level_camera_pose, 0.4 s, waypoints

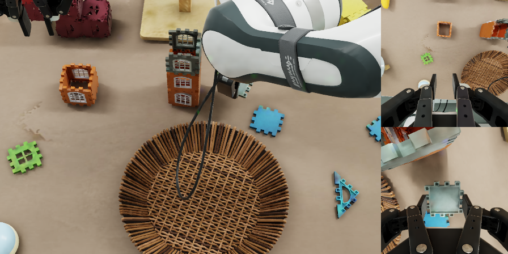R 81 804 564, 0 100 3, 45 -2 89, 54. L -201 573 491, 1 100 0, 100 -1 2, 29. Camera 867, 0 86 51, 100 0 0
R520701391500600503545498589054 L450643373501600500600499502029

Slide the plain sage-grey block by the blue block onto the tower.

R523694365498600500543501590014 L450643373500600500600500502030
